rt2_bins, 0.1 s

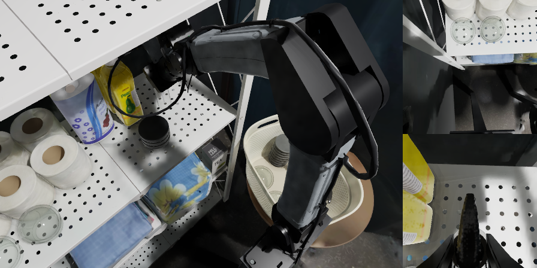R 473 -229 115, 67 3 -75, 8 -100 3, 26. L 194 247 309, 47 -2 -88, -1 -100 2, 98. Camera 38 2 599, 40 -35 -85, -66 -75 0

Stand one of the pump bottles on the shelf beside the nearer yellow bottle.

0 129 128 124 128 128 128 204 128 128 128 128 128 128 0
